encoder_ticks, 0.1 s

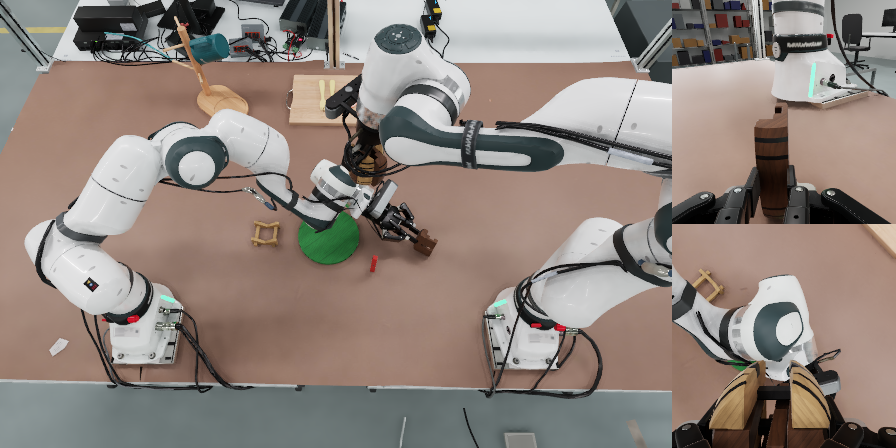R joints 53 -13 6 -121 0 115 14, 261 -79 369, 8 9 -99, 72 -69 -1, 83. L joints -38 62 -33 -88 -84 143 143, 209 -245 59, -46 -83 -31, -87 49 0, 26. Camera -281 -27 1123, 44 2 -90, 2 -100 -1
2653,1897,2119,668,2046,3355,2205,83,1614,2748,1667,1050,1097,3680,3680,26

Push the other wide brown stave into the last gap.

2653,1897,2119,668,2046,3355,2205,44,1619,2735,1662,1039,1098,3682,3676,0
